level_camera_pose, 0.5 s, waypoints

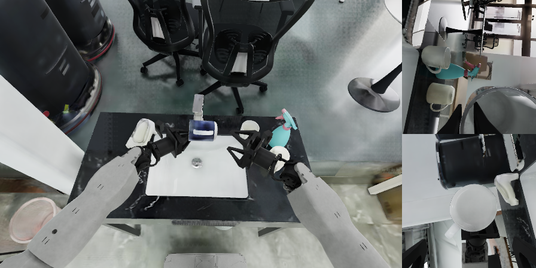R 117 577 334, -81 8 57, -1 99 -15, 88. L -19 621 390, 82 15 56, 9 -99 12, 12. Base. Head 0 58. Camera 814, 2 85 53, 100 -2 0
R529644334419508557499599485088 L495655347582515556509401512012 B500500500 E500500

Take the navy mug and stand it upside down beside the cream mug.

R530644333418509557500599485090 L499656346582511556504401513000
